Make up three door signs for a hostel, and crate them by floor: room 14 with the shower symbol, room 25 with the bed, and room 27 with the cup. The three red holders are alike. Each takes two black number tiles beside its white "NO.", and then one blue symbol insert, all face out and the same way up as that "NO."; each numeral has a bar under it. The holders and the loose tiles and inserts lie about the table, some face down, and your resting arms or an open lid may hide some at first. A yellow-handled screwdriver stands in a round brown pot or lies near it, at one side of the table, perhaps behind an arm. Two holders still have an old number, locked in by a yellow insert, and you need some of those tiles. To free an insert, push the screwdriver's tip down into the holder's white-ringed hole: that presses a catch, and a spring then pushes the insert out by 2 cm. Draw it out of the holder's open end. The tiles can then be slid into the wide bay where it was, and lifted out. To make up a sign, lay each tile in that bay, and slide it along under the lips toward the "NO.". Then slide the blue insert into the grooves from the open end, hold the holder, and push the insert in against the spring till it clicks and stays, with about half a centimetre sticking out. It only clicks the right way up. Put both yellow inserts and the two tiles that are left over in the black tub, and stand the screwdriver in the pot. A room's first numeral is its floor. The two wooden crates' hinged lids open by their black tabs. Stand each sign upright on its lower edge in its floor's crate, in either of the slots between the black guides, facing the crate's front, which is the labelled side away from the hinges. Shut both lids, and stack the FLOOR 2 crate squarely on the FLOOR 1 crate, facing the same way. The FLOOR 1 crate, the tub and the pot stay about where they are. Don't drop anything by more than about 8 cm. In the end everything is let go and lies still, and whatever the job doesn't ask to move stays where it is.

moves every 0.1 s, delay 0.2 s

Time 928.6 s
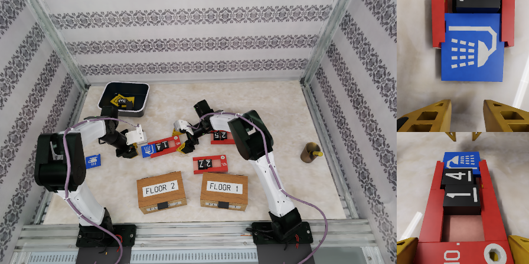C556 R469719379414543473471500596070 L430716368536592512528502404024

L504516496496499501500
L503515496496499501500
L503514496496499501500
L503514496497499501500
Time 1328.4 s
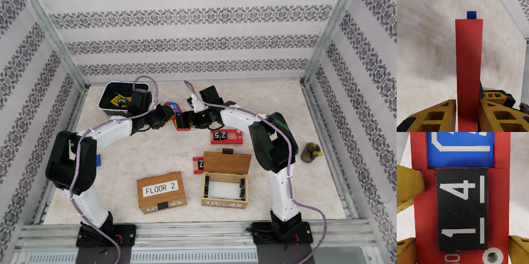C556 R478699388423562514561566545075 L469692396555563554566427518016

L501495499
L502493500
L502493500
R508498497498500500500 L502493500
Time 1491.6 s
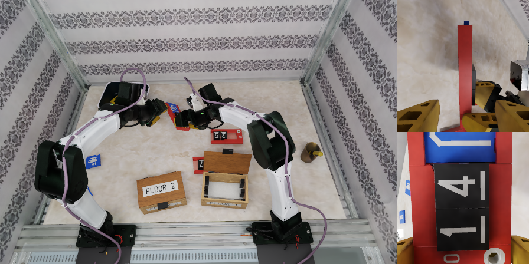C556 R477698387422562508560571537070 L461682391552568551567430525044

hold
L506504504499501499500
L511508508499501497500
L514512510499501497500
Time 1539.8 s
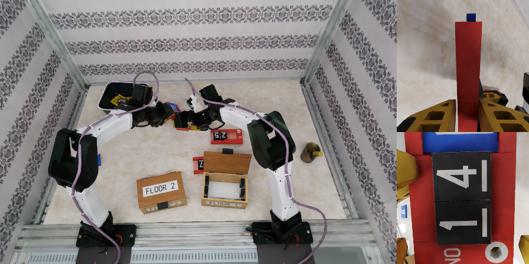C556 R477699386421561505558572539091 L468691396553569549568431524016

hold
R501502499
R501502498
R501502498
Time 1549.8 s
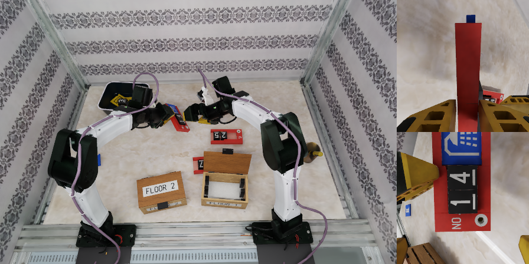C556 R488690388421561508558571540091 L468692396552569549568431526016

R498510490495500498500
R496511491495500498500
R495511491495500498500
R496511491495500498500
R498511493495501498500
R500511494495501498500
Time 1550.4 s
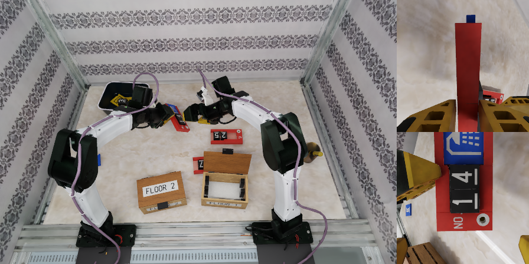C556 R487690387421560507558571540091 L468692396552569549568431526016

R500511495495502498500
R500511495495501498500
R500511495496501498500
R501510496497501498500
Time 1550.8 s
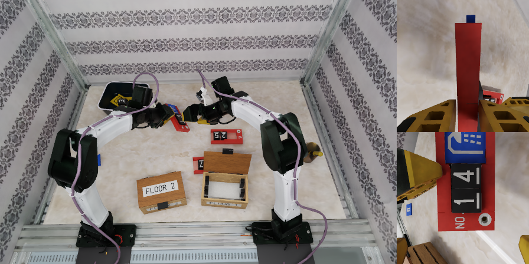C556 R487690387421561507558571539091 L468692396552569549568431526016

R501510497497501498500
R501506499
R501504501
R501504501
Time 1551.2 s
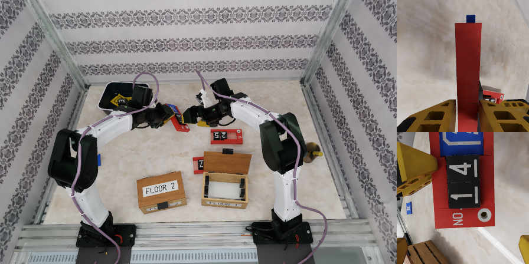C556 R487691385421561506559572537091 L468692396552569549568431526016

R501504501
R501503501
R501503501
R501503500
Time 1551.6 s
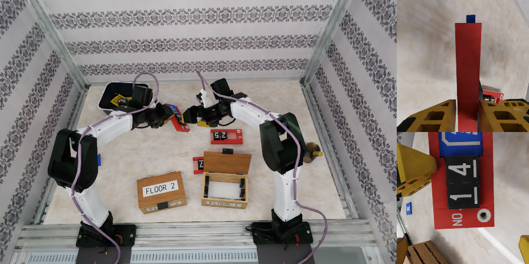C556 R487691385421562506559572537091 L468692396552569549568431525016

R500503500
R500502500
R500502500
R500502500
R500502500
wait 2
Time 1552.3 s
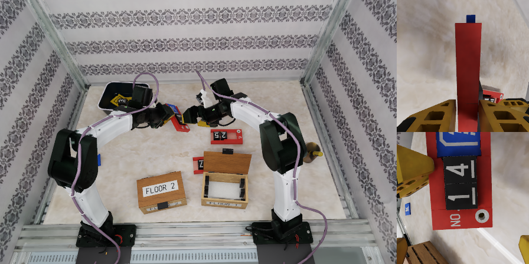C556 R487692386422562506560572536091 L468692396553569549568431525016

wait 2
R493502503502500501500
R486504506503500502500
R481508506503499502500
R480508507504499503500
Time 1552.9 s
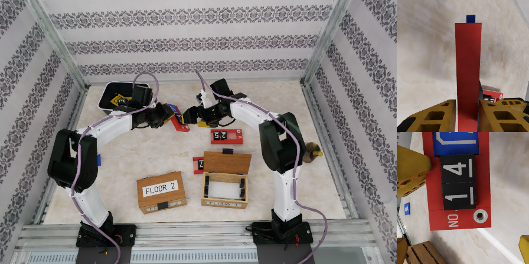C556 R486693385422562505560572536091 L468692396553569549568431525016

R483504508504500503500
R486499510505501503500
R489495510505501503500
R490496509505501503500
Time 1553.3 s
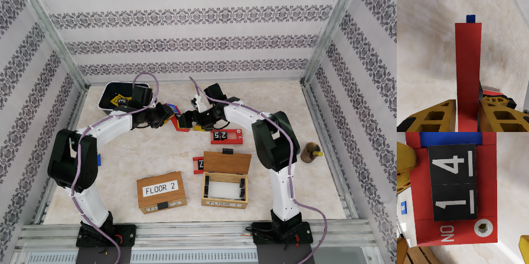C556 R482698384422563503559572536091 L468692396553569549568431525016

R490497508504501503500
R489497508504500502500
R489499507503500502500
R491498507503500502500
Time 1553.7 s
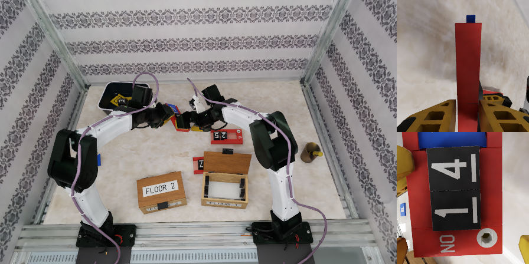C556 R480700384422562503559572537091 L468692396553569549568431525016

R492493509504501503500
R493488511505501503500
R494487511506501503500
R494487510505501503500
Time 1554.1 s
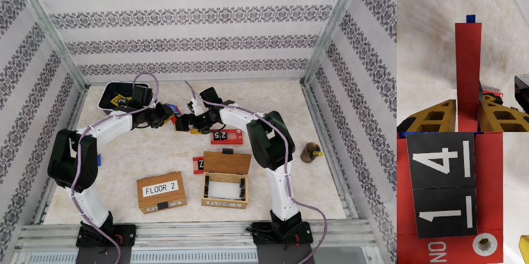C556 R479702384423563502559572536091 L468692396553569549568431525016

R494487510505501503500
R495488509505501503500
R496491507504500502500
R498496504
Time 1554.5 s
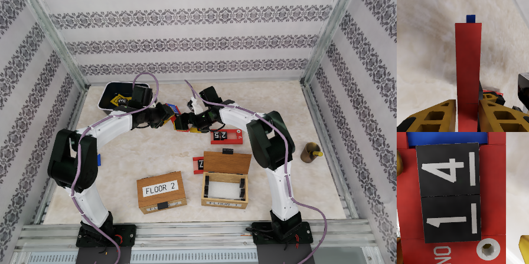C556 R478701385422562504559572538091 L468692396553569549568431525016

R499497502
hold
R501502499
R501502499
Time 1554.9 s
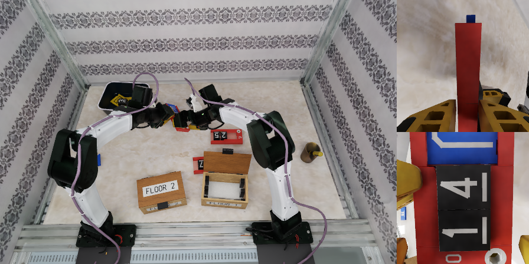C556 R477699387421561506558572539091 L468692396553569549568431525016

R501502499
R501502499
R501502499
R501502499
R501502499
R501501499
R501502499
R501501499500500500469
R501502499499500500469
R501502499499500500484
R500501498499500500490
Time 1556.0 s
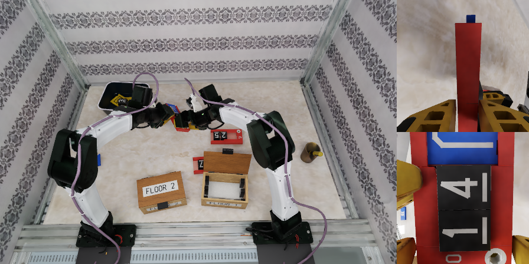C556 R477699387421561506558571539070 L468692395553569549567431525016

R500501498499500500490
R500501498499500500490
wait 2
L500501500500500500522
L500501500500500500522
L500501500500500500515
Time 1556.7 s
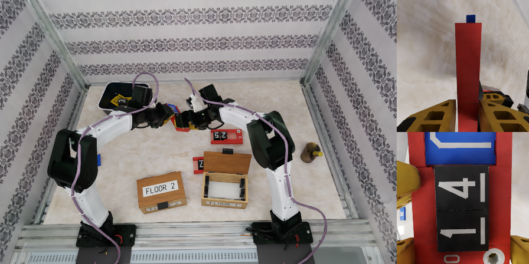C556 R477699387421561506558571539070 L468692395553569549567431525019

L500503500
L500504500
R499498500 L500504500
R500498500 L493501493497500501500
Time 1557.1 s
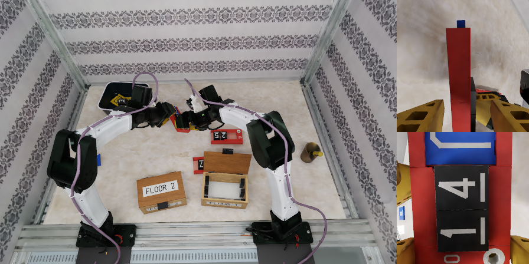C556 R477700386421562505559571538070 L468691396553568550567430524036

R500498500 L487498487495500502500
R500498500 L481489481496500502500
R500498500 L478485478496500502500
R499498500 L477486478497500503500
R500498500 L482495481496501503500
R500498500 L485501484496500504508
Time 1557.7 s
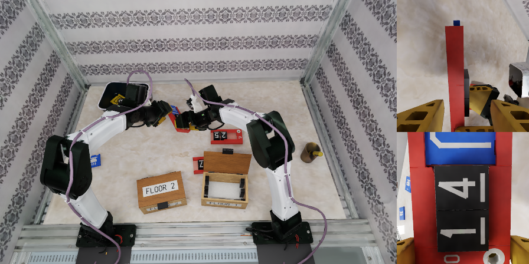C556 R477700386421562505559571538070 L464683392553567552566429524036

R499498500 L487505487497499504508
R500498500 L487505489498499504500
R500498500 L491507493498499503500
R499498500 L495510497498500504500
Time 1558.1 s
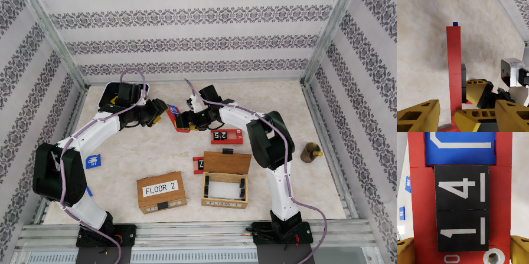C556 R477700386421562505559571538070 L462680390553567552566429525044

R500498500 L498515498497500504500
R500498500 L500517499497500504500
R500498500 L501519501497500504500
R500498500 L500519501497500504500
L500519501497500504500
L500519501497500504500
R500498500 L500519501497500504500
L499519501497500504500
L499517501497500503500
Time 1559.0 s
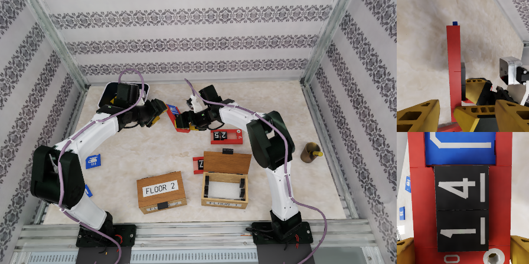C556 R477700386421562505559571538070 L461680389553566553566428524044

L499512500499500503500
L499505501
hold
L499498502
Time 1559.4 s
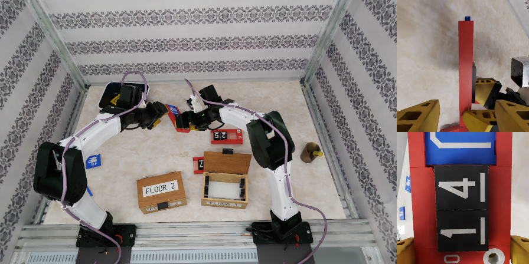C556 R477700386421562505559571538070 L461684389552569550567431526044

hold
hold
hold
hold
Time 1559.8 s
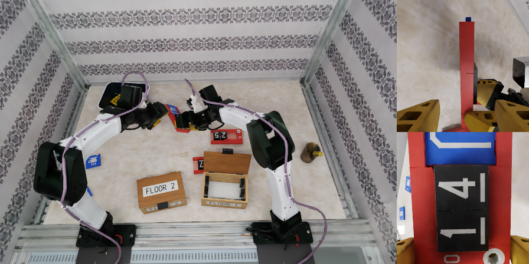C556 R477700386421562505559572538070 L461684389551569551568431526044

L505503505500500499500
L510506510500500498500
L513511512
L514510512499500498500
L512504512
L510500512501499497500
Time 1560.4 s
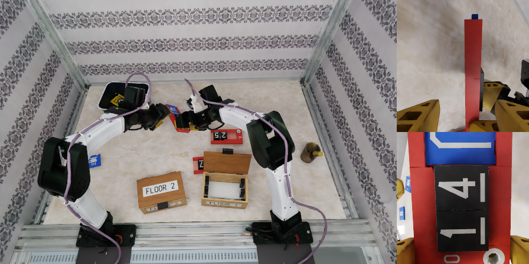C556 R477700386421562505559572538070 L464690391551571549569432526044

L508494511502499497500
L508492511502499497500
L509492510501499497500
L509494510501499497500
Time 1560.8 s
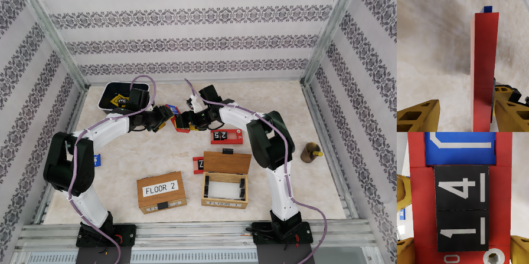C556 R477700386421562505558572538070 L465693392552571548569433526044

L509497509500498497500
L508496508500498497500
L506494508501498497500
L505491507501498497500
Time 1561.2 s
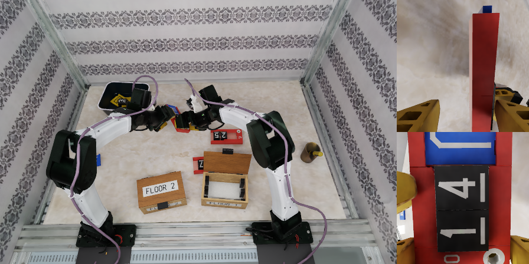C556 R477700386421561505558572538070 L467695393552572547569433526044

L504489507502498497500
L504490507501498498500
L504490506501498498500
L503492505
